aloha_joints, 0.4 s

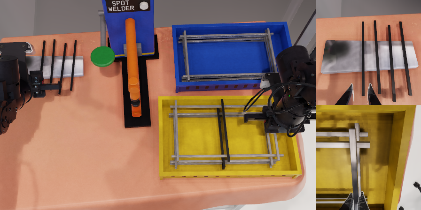R joints 3 93 59 -53 -1 6, 279 -291 74, 0 0 -100, -7 -100 0, 5. L joints -7 100 53 6 -3 -3, 450 254 80, 70 -4 -71, -5 -100 1, 16. Camera 1 -3 868, 41 -4 -91, -8 -100 1
[-0.118, 1.749, 0.921, 0.096, -0.060, -0.059, 0.19, 0.052, 1.628, 1.034, -0.918, -0.017, 0.101, 0.06]

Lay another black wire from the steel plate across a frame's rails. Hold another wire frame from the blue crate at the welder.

[-0.119, 1.748, 0.922, 0.097, -0.060, -0.059, 0.19, 0.055, 1.638, 1.029, -0.906, -0.020, 0.101, 0.00]
